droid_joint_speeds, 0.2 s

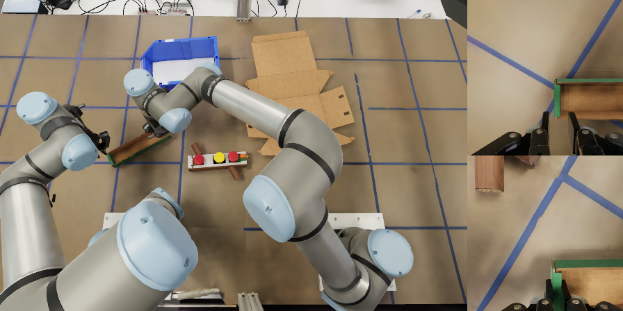R joints 138 -43 64 -112 -91 197, 422 294 61, -1 0 -100, -52 86 0, 9. L joints -46 -70 -138 -61 91 14, 307 489 129, -1 1 -100, 51 -86 -1, 21. Camera 28 52 959, 31 -1 -95, 0 -100 1

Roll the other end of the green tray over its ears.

[0.00, -0.01, 0.01, 0.00, 0.00, 0.00, 1.00, 0.00, 0.00, 0.00, 0.01, 0.00, 0.00, 0.75]
